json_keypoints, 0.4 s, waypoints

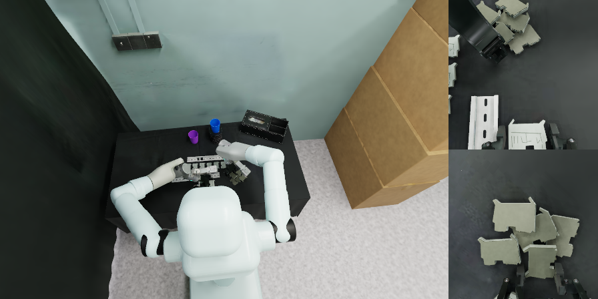R 450 -98 16, -13 -7 -99, -66 75 3, 35. L 398 27 17, 2 -57 -82, -100 -2 0, 54. Camera -177 -25 1336, 52 -3 -85, -10 -100 -2
{"right": {"points": [465.7, -89.9, 135.1, 468.4, -119.2, 15.5, 431.8, -77.6, 17.3]}, "left": {"points": [396.0, 95.5, 115.2, 360.9, 26.2, 16.6, 434.8, 27.8, 16.9]}}

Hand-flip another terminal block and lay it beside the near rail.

{"right": {"points": [465.4, -89.0, 150.7, 464.0, -113.4, 31.3, 435.8, -81.3, 32.7]}, "left": {"points": [397.1, 97.2, 130.5, 362.7, 27.8, 32.0, 435.0, 29.5, 32.1]}}
